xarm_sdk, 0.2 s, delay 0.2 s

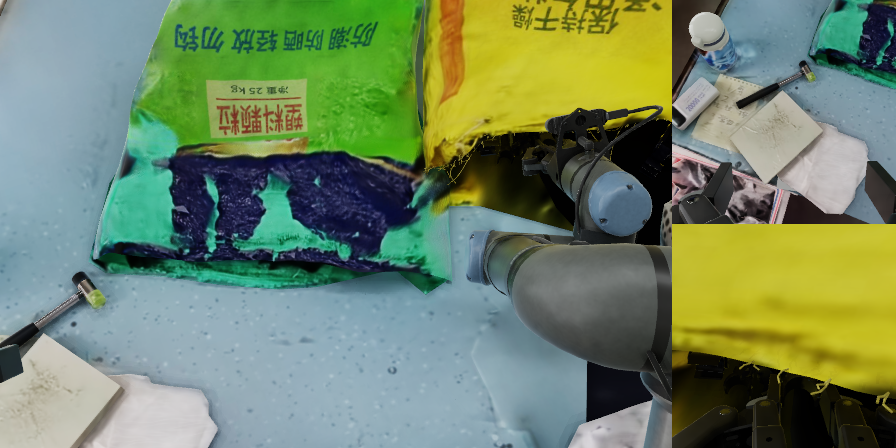R 688 -566 94, 78 -14 -62, -10 -99 10, 28. L 378 267 435, 50 0 -86, -2 -100 -1, 87. Camera -9 -7 1196, 50 -14 -85, -27 -96 0
right.set_servo_cartesian([688.0, -566.1, 94.2, 170.7, -51.4, 1.3])
right.set_gripper_position(272)
left.set_servo_cartesian([378.1, 266.5, 435.3, -179.4, -30.2, -1.3])
left.set_gripper_position(846)

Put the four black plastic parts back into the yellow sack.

right.set_servo_cartesian([705.7, -573.5, 84.3, 170.7, -51.5, 2.8])
right.set_gripper_position(4)
